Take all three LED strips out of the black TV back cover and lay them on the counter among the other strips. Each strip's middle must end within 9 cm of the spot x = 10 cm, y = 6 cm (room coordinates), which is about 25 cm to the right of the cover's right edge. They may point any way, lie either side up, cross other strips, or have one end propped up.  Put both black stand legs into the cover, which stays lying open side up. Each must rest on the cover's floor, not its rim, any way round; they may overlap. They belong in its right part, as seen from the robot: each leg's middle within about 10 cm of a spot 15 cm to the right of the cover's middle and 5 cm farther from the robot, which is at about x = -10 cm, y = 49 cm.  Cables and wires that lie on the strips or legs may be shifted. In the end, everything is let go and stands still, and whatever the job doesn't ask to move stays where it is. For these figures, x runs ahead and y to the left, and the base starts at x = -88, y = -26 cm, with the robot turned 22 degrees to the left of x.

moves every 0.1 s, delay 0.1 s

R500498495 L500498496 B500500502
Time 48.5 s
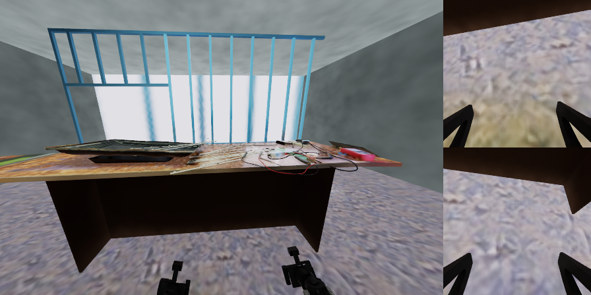C513 R587688370508559580598483503089e580662217 L441697361493563577599514498089e449662211 E500513

R497496492 L499498490500499498500
R497491480 L499493478499499496500
R498490468 L500493466498499495500
R498486454 L499489452498499493500
R498483445499499500500 L499485444497498492500
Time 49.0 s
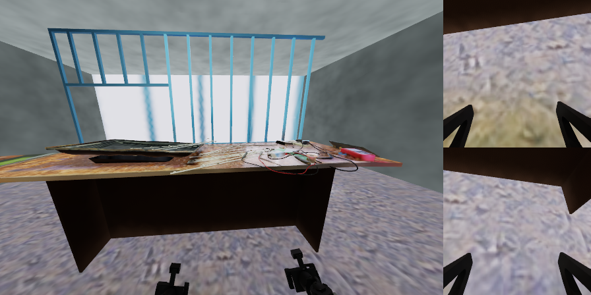C513 R587682362508558581598482502089e582661211 L441691354495563577600509499089e449661204 E500513

R502478453496492496500 L501469451495502494488
R508477464492487492500 L503455464494506496488
R515473482491483488491 L500443482495509499478
R512475494496488491491e554486504 L496457499500505501485
R512478497493486491500e562480511 L496454500495509503492e348452530
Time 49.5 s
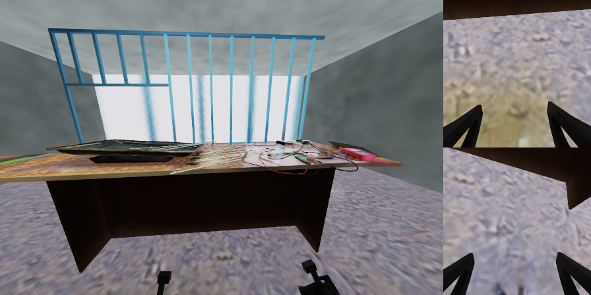C513 R590674344502565576595476518083e597656197 L443675337504568573600499495066e442658191 E500513

R512479498491483490496 L501440498493513502488e332433545
R514475499490481488500e571459519 L501423499491515503488e328409556
R518471499489479486492e573443522 L499415498490516504484e330388562
R520468498489478484495e568443524 L500412496489518504491e332378568
R520469498488477484492e561450528 L499420494488517505489e342380568
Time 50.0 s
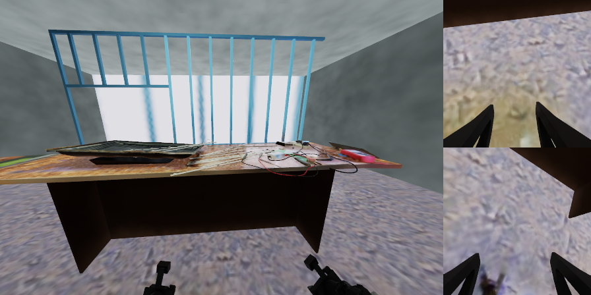C514 R597665348493574567584468544072e626643208 L446662343509568573599498489042e420649201 E500513

R522470498487477484495e565448531 L498428492487517505495e352383568
R521470498487477484492e567442534 L497438490487515505495e366386563
R522468498487476484495e568434535 L495443489488513506500e379389558
R523466497487475483493e566427537 L494451489489511506500e391392552
R525464497486473482500e563421538 L492459489490509505500e404397546
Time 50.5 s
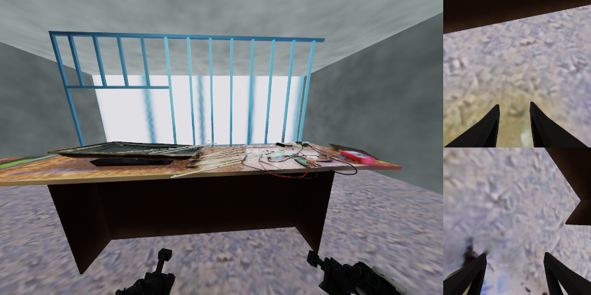C513 R602662345490584553561464570059e647631217 L448655341516570569598498480033e398639206 E500513

R527463497486474482493e557421538 L491468489491506505500e416403540
R527463497486474481500e550422537 L489475490492504505500e428409535
R527464497487476482495e541430533 L489481491494503505500e439417530
R526466498489478484500e532439529 L488485493495501504500e450426525
R523470500491483487500e522453522 L488489495496500503500e460436520
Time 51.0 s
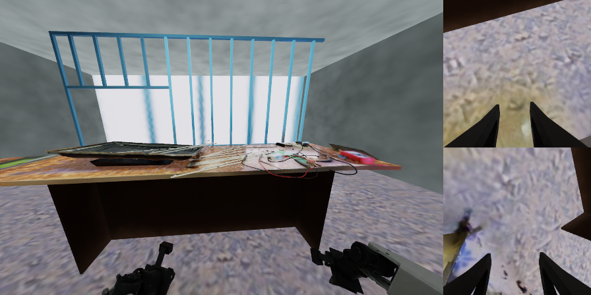C513 R607653343492593537532467589049e662611228 L448648339519574564596498473033e379621215 E500513

R518475502495488490500e513469516 L489491497498500503500e469446516
R510483505499494495500 L490493499e478459512
R501494502499497498500 L493494501
R498502497 L496496502
R498500499 Le497493502
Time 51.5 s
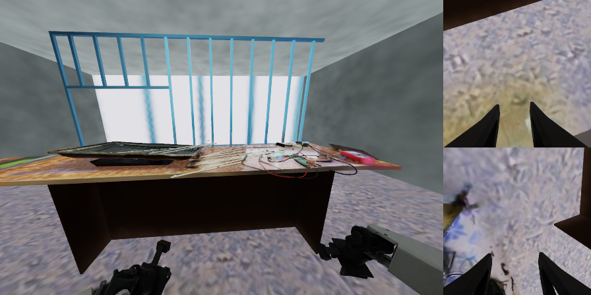C513 R613646344499596530514471595048e668598234 L446646338517577562596501473033e369604220 E500513

R499498501 Le497493502
hold
L498499500
hold
hold
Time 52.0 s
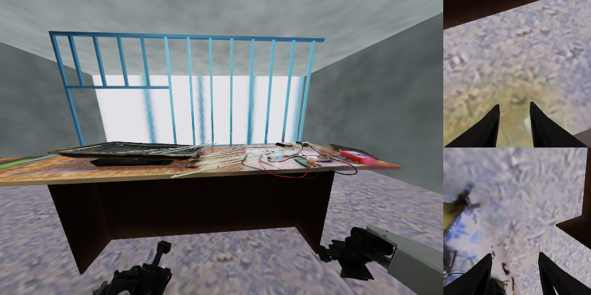C513 R613646344499596529514471595048e668599234 L446647338518577562596500473033e368603220 E500516

hold
E500677
E500677
E500630
E500557
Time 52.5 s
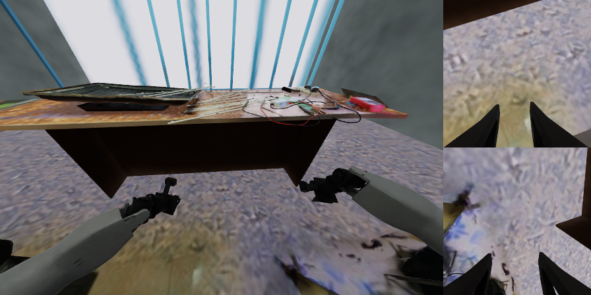C537 R609645339499596529514471595048e664598230 L442646334518577562596500473033e364602216 E500538

L500498500 E500510
hold
hold
R500492500e500492499 L500491501e501493500
R500485500e500485499 L501484500e501486500
R501480501e499480499 L501480500e501480500
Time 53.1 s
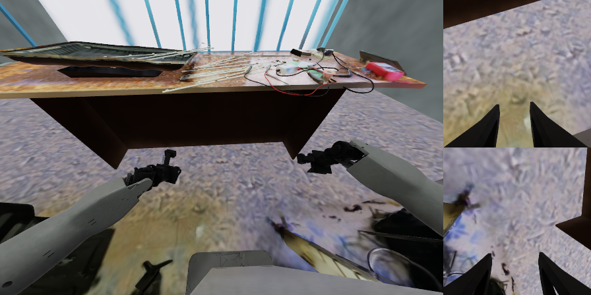C549 R611636338499596529513471595048e667589229 L445636331517577562597499474033e367593214 E500549

R501477500e498476497 L500478501e503477498
R500477499e497475497 L500478500e504475497
R500476499e497474497 L501478499e503475497
R500479499e496476497 L501479499e504476497
R500478499e496474497 L501477500e504475497
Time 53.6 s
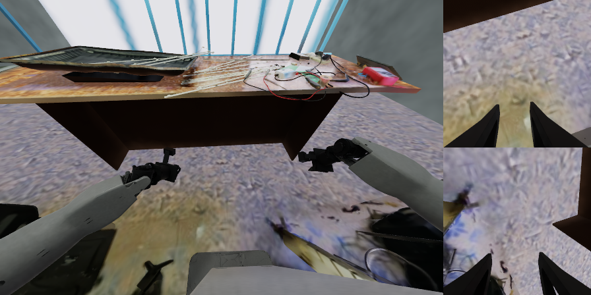C548 R612631338499596530514471595048e667585228 L445631333518577562596500473033e365589217 E500549

R499478499e497474497 L501478499e504475497
R500478500e496475497 L501479500e504476496
R500477499e496474496 L501478499e505474496
R500476499e496474496 L501478499e504474496
R500476499e497475497 L502478498e503475497
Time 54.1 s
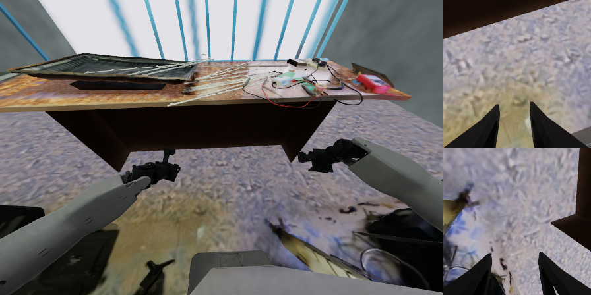C549 R615639338499596530514471595048e670593228 L447639333517576563596501473033e368597217 E500549

R500480499e497476497 L501479499e504477497
R499479499e496475497 L501479499e504475496
R500479499e496475496 L500479499e505475496
R500484500e495481496 L501484500e505481496
R500483499e496481496 L501485499e505481496
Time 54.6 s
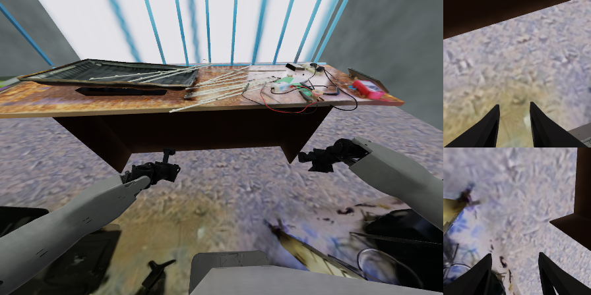C549 R613635335499596529514471595048e668588226 L446634331517576562596500473033e366592215 E500549

R500483499e496480496 L501482500e505481497
R499480499e496477497 L502480499e504477497
R501479500e496476497 L501480499e504476496
R500478499e496474496 L501478499e505474496
R500477499e497474496 L501478499e504475496
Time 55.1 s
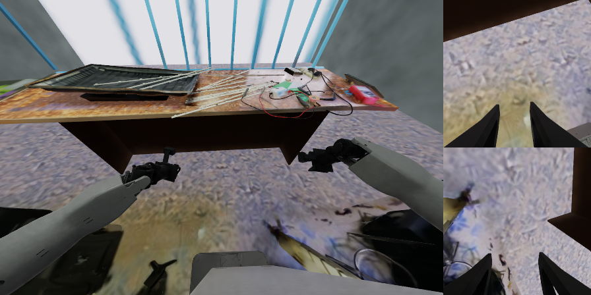C548 R613632337500596529515471595048e667586227 L446631334518576562596501472033e365589219 E500549

R500478499e497475497 L502478499e504476497
R501478500e497476497 L501479499e504476497
R500478499e496475496 L501479499e504475496
R500477499e497474497 L501478499e503475497
R500478499e497476497 L501479499e504476496
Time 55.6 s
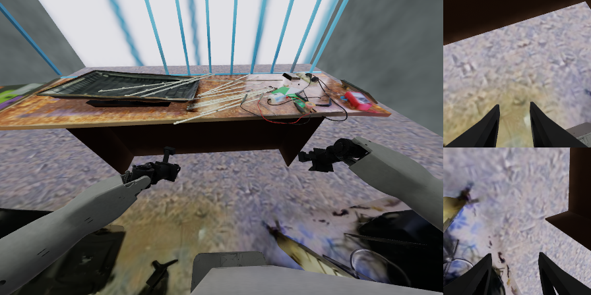C548 R611633339499595530514471595048e666587229 L443633334517576562596500473033e364591217 E500549

R500478499e496475496 L501479498e504474496
R500477499e497474497 L501477499e504474497
R501479499e496475496 L501478500e504476496
R500478499e496474496 L501478499e505475496
R499477499e496474497 L501478499e504475496
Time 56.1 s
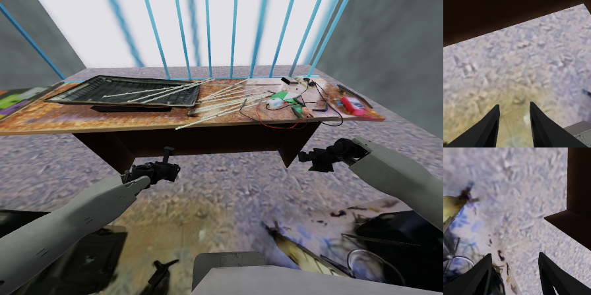C549 R611632337499595530514471595048e666586227 L444632333518576562596500472033e364590217 E500549

R500478500e496475496 L501480499e505476496
R500484499e496481496 L501485499e505481496
R500484499e496481496 L501484499e504481496
R499483499e496480496 L502483499e504481497
R499480498e497477497 L502480499e504477497
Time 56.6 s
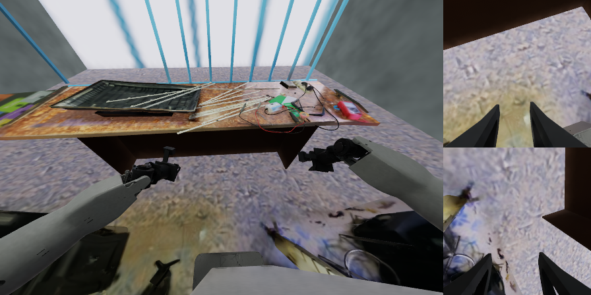C548 R612633340499595530514471595048e668587231 L445633335517576563596501473033e366591218 E500549

R500479499e497476496 L501479500e504476497
R500478499e496474496 L501479499e504475496
R500477499e497474497 L501478499e504475496
R500479500e496476496 L501479499e504476496
R500478499e496474496 L501478499e504474496
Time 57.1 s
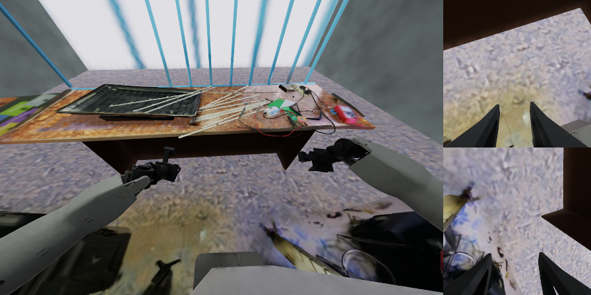C549 R613634338499596530514471595048e668588228 L446634333518576562596500472033e366592217 E500549

R500476499e497474497 L501477499e504474496
R501479499e496475496 L501479499e505476496
R500485499e496481496 L501485499e505481495
R500484499e496481497 L501485499e504481496
R500483499e496480497 L502483499e504481497
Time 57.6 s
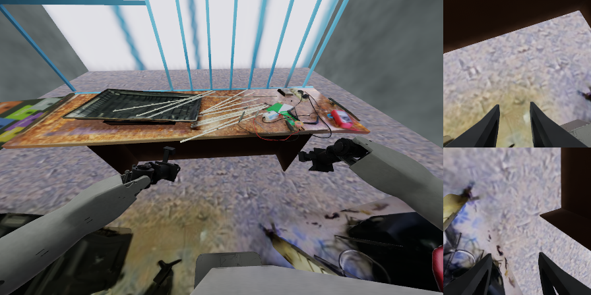C548 R613632340499595530514471595048e668586231 L445632335517576563596501473033e366590218 E500549

R499480498e497477497 L502479499e504477497
R500479500e496476497 L501479499e504477496
R500478499e496474496 L501478499e504475496
R500477499e497474497 L501478499e504475497
R501478500e496475496 L501479499e504476496
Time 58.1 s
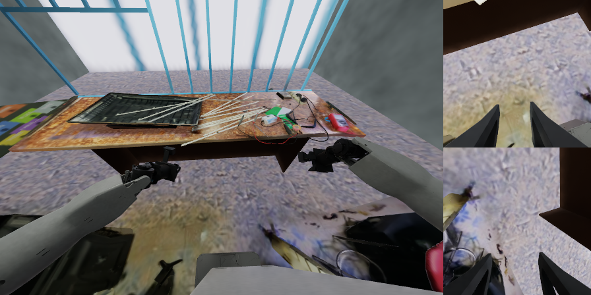C548 R613631342499596529514471595048e668584233 L445630337517576562596500473033e366588221 E500549

R500477499e496474496 L501479498e505474495
R499477499e496474497 L501478499e504474496
R499478499e497475497 L502479498e503475497
R500479499e497476497 L501479499e504476497
R500478499e496475496 L500479499e504475496
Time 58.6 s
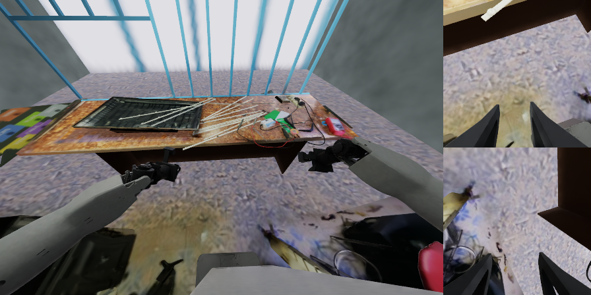C548 R616633343499596529513471595048e672587234 L449632337517576563596500473033e371591220 E500549

R500476499e497474497 L501478499e504475497
R500479500e496476497 L501479499e504476497
R500485499e496481496 L501484499e504481496
R500490499e497487497 L501490499e504488497
R500496499e497494497 L502497499e504494497
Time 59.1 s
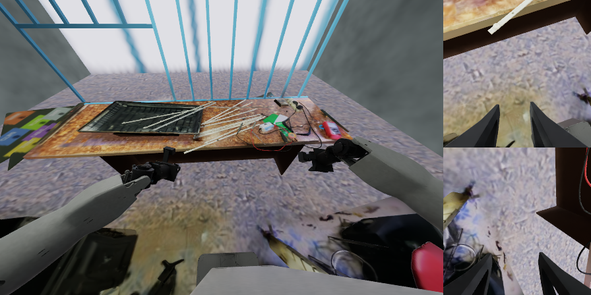C548 R613633338499595530514471595048e668588228 L445633333517576563596501473033e367591216 E500549

Re497496497 L502499499e504497497
Re497496497 L502499499e504497497
Re497496497 Le504497497
Le504497497
Le503496497
Le503496497
Le503496497
Le503496497
R500492499e500492499 L500492500e500491500
R500485499e500485499 L500485500e500484500
R500480501e499480499 L499480500e501479499
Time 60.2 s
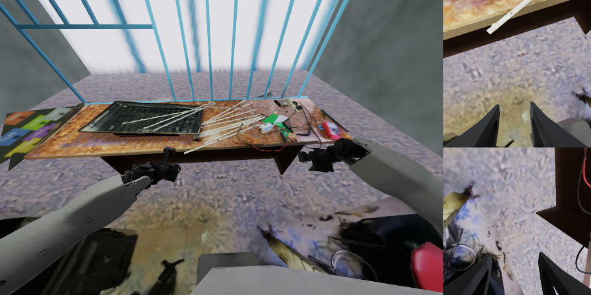C549 R613635336499596529515471595048e668588227 L446635333519577561596499472033e366592217 E500549

R501477502e498477498 L497476502e502476498
R500475502e497475498 L498475502e503474497
R501475502e496475497 L498475502e504474497
R501482501e495482496 L498482502e505481496
R500482500e496481497 L499483501e504481496
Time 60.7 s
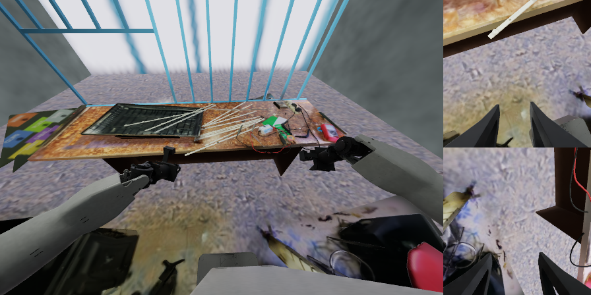C548 R612635340499596529513471595048e669590231 L446636333518577562596499473033e365594218 E500549

R500482500e496480497 L500482501e504480497
R500481500e495478497 L499480500e505477496
R500484501e495482496 L498483501e505480495
R500481501e495481497 L499483500e504480496
R501480501e496480497 L500481501e504479497
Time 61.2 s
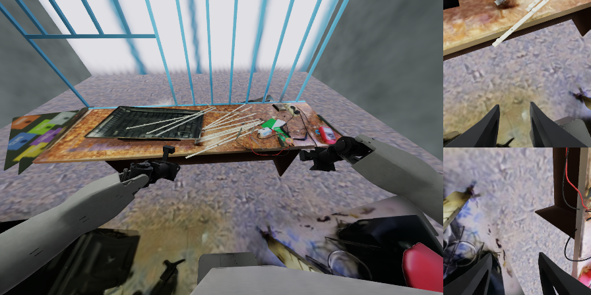C549 R613632339499596529513471595048e671586231 L447632332517576562596500474033e367590216 E500549

R500478500e496477497 L500479500e504476497
R501477501e496477497 L498478501e504475496
R500483501e495482497 L498484501e504481496
R500482501e496481497 L499483500e504480497
R500488501e496486497 L500488500e504486497
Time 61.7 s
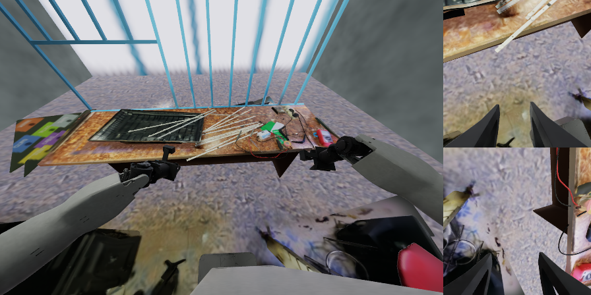C549 R613632335500595530515471594048e668586226 L447632333519576562596500471033e365591218 E500549

R501493501e496491497 L499492501e505490496
R499493500e496493497 L499495500e504492496
R500496501e497496498 Le503495497
Re497497498 Le503496497
Re497498497 Le503496497
